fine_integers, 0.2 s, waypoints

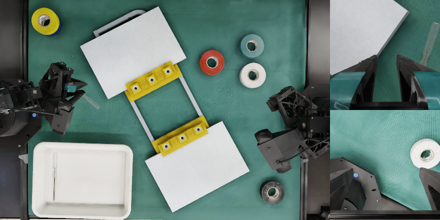R 1 -267 220, -1 6 -100, 83 56 2, 70. L 75 239 89, 17 -56 -81, -84 34 -42, 21. Camera 33 20 884, -2 -2 -100, 2 -100 2
131,-26715,21961,-14551,-27395,-747,7016,7474,23925,8894,14653,-24455,9014,2143

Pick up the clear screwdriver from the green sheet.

147,-26682,21999,-14515,-27438,-646,6972,8005,28367,7102,13481,-28258,253,2238
